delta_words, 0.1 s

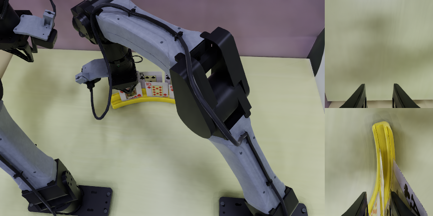R -116 518 337, 1 100 0, -21 0 98, 24. L -351 434 390, 0 100 -1, -7 -1 -100, 28. Camera 611, -4 89 46, 100 4 0

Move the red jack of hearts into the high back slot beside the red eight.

R right 0 open 1 L right 0 tipaway 0 close 1
